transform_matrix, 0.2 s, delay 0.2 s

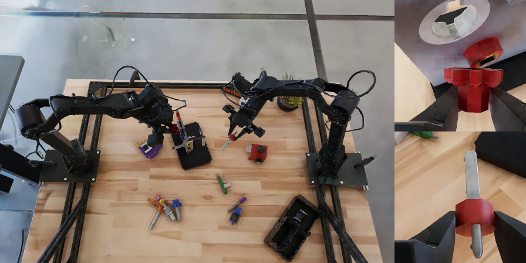R 113 -117 67, -53 46 -71, 66 75 -1, 26. L 132 120 83, -4 -61 -79, -100 5 1, 20. Camera -300 14 1030, 41 1 -91, 1 -100 0
right matrix: -0.533 0.657 -0.533 0.113 0.469 0.754 0.460 -0.117 0.704 -0.005 -0.710 0.067; gripper: 0.026
left matrix: -0.034 -0.999 -0.037 0.132 -0.792 0.049 -0.609 0.120 0.610 0.009 -0.793 0.083; gripper: 0.020

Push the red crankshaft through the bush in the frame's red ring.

right matrix: -0.421 0.809 -0.410 0.118 0.564 0.588 0.580 -0.120 0.710 0.013 -0.704 0.067; gripper: 0.000
left matrix: -0.034 -0.999 -0.036 0.132 -0.793 0.049 -0.608 0.121 0.609 0.008 -0.793 0.083; gripper: 0.000
